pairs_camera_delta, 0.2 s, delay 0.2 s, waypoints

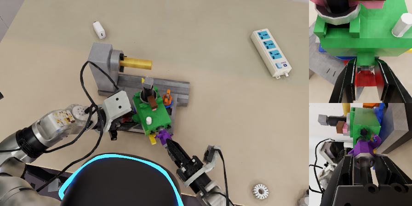R 37 103 636, -60 -72 35, 3 42 90, 28. L -55 44 680, 71 5 71, 36 83 -42, 24. Camera 710, 0 -46 -89

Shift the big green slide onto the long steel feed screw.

R: position x=-3 y=+0 z=+0 rotation rx=-0.8 ry=+1.5 rz=+0.2 grip=-28 | L: position x=+1 y=-2 z=-1 rotation rx=+1.0 ry=+0.8 rz=+0.1 grip=-24
